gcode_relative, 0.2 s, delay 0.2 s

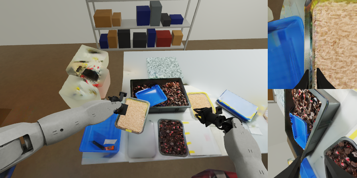R 599 -328 183, 71 41 -57, -50 -28 -82, 37. L 629 149 166, 39 -10 -92, -29 -96 -2, 12. Base. Camera 158 61 915, 66 1 -75, 0 -100 -1

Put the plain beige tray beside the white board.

T1 G91 G1 X-6.0 Y25.5 Z1.5 A-0.6 B0.2 C4.8 S38.9
T2 G91 G1 X4.0 Y-15.3 Z-0.1 A0.2 B-0.1 C-1.1 S0.0
